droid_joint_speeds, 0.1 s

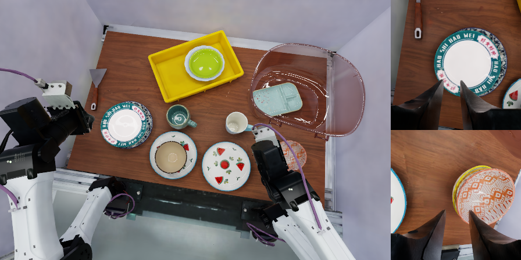R joints 32 60 46 -51 30 -1, 213 -272 128, 56 -23 -79, 31 -83 46, 30. L joints 21 55 61 -51 8 7, 246 377 219, 70 12 -71, 17 -98 1, 22. Camera 134 -12 794, 20 5 -98, 15 -99 -2

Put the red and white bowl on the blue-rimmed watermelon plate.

[-0.06, 0.06, -0.47, 0.55, 0.26, -0.14, 0.65, 0.00, 0.00, 0.00, 0.00, 0.00, 0.00, 0.75]
